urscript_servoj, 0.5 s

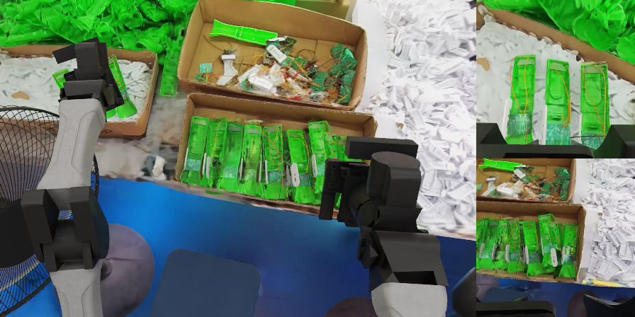R joints 0 72 71 -41 1 0, 335 -203 230, 74 -2 -67, -1 -100 1, 74. L joints 8 142 131 -37 -17 -16, 600 318 91, 60 37 -70, 51 -86 -1, 42. Camera 49 -12 891, 47 1 -88, 5 -100 2
servoj([-0.0025, 1.2594, 1.2455, -0.7220, 0.0119, -0.0024]) # right
rq_move(0) # right
servoj([0.1309, 2.4725, 2.2880, -0.6420, -0.2952, -0.2842]) # left
rq_move(109) # left

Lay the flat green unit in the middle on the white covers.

servoj([0.0744, 2.2282, 2.0892, -0.6083, -0.3542, -0.3072]) # left
rq_move(110) # left
